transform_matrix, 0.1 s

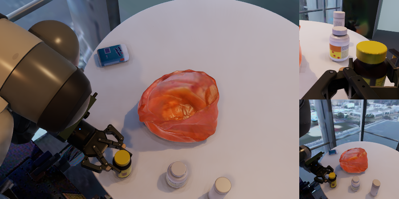R 331 -108 77, 23 -96 -17, -97 -24 5, 53. Camera 160 -379 995, 34 34 -87, 71 -71 0
matrix: 0.093 -0.968 0.231 0.331 -0.156 -0.244 -0.957 -0.108 0.983 0.053 -0.174 0.077; gripper: 0.053

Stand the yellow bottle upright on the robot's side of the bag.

matrix: 0.042 -0.963 0.266 0.345 -0.155 -0.269 -0.951 -0.103 0.987 -0.001 -0.161 0.073; gripper: 0.013
